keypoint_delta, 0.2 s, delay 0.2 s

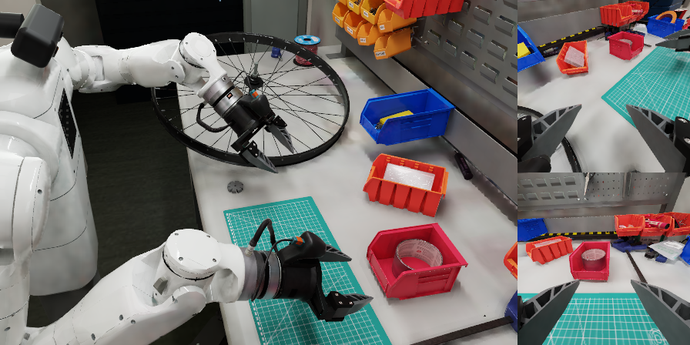R 157 581 480, 90 34 25, 26 2 -97, 79. L 49 567 806, 67 64 -37, -53 6 -85, 72. Camera 653, 0 60 80, 100 0 0

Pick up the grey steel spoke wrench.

L485483520444532510470528470
